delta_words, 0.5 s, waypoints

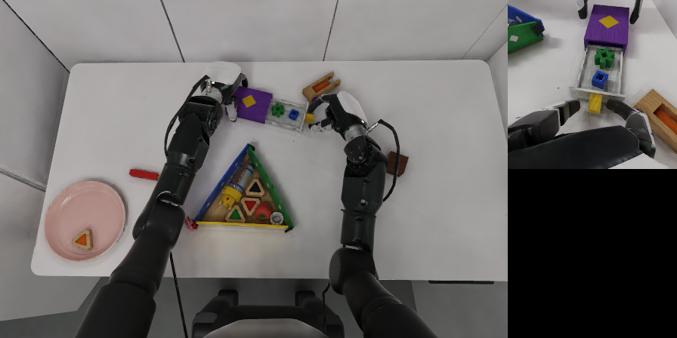R 122 823 410, -70 71 8, 11 0 99, 34, tips -12 125 171, -9 181 168, -14 119 104, -35 126 109, -55 129 107. L -64 820 462, 17 98 -6, 29 1 96, 89, tips 4 95 177, 3 207 170, 10 120 106, 31 124 110, 49 127 105. Camera 849, -3 95 32, 100 3 0

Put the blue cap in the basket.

R right 29 up 60 away 38 tipaway 3 ccw 5 tipright 11 open 7t500500500 L right 69 up 56 near 10 tipaway 4 cw 8 tipleft 5 close 1
